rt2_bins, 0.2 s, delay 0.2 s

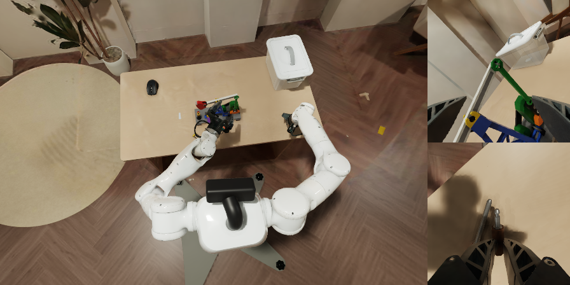R 505 -424 25, 25 -9 -96, 52 85 5, 13. L 519 -34 213, 85 -49 -19, -49 -61 -62, 85. Camera -32 48 1280, 33 -1 -94, -5 -100 0

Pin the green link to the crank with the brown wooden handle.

0 128 128 128 128 128 128 255 128 128 128 128 128 128 0
